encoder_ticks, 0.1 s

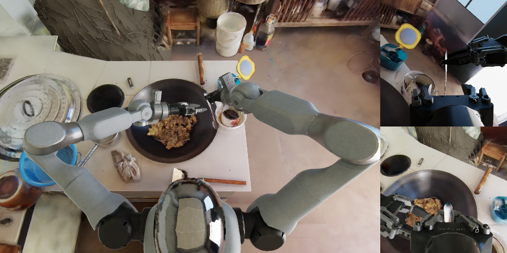R joints -101 -61 63 108 140 -23 5, 554 -68 328, 51 40 -76, 56 -83 -6, 18. L joints 130 44 -74 -104 -133 8 20, 511 -45 296, 29 -88 -38, -64 -47 60, 65. Camera -12 -9 1210, 42 2 -91, 0 -100 -2
900,1357,2762,3273,3643,1789,2102,18,3529,2544,1204,859,534,2145,2270,65

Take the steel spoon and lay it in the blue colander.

900,1357,2761,3273,3643,1789,2102,0,3529,2544,1204,859,534,2145,2270,62
